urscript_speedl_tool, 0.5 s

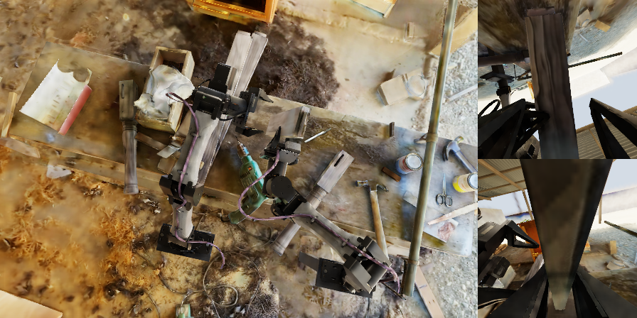R 135 795 269, 22 -8 97, 96 18 -21, 27. L 79 807 324, 83 56 -3, 29 -38 88, 90. Camera 1138, 0 97 23, 100 0 0

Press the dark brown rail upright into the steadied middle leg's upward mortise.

speedl(in_tool([0.000, 0.000, -0.001, 0.00, 0.01, 0.00]), a=5) # right
rq_move(255) # right
speedl(in_tool([-0.001, 0.000, 0.000, -0.01, 0.00, 0.01]), a=5) # left
rq_move(0) # left
